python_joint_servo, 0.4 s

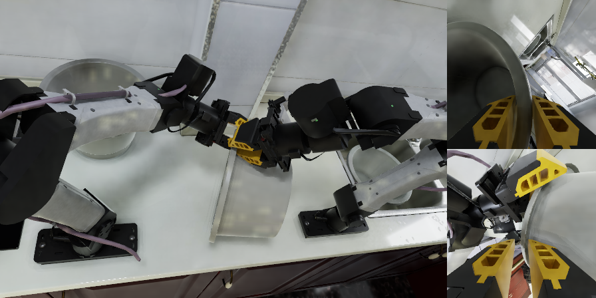R joints 86 71 71 -47 19 104, 76 24 270, 36 63 -69, -28 -63 -72, 19. L joints -46 72 44 -8 46 -107, 150 -14 208, -11 -91 -41, 65 -38 66, 22. Camera -240 217 703, 56 -29 -78, -17 -96 23
right.servo_j([1.494, 1.232, 1.231, -0.813, 0.325, 1.822])
right.gripper.move(0.019)
left.servo_j([-0.801, 1.251, 0.761, -0.131, 0.794, -1.874])
left.gripper.move(0.022)

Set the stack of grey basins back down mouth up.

right.servo_j([1.501, 1.179, 1.319, -0.983, 0.322, 1.835])
right.gripper.move(0.018)
left.servo_j([-0.799, 1.179, 0.851, -0.388, 0.799, -1.751])
left.gripper.move(0.000)
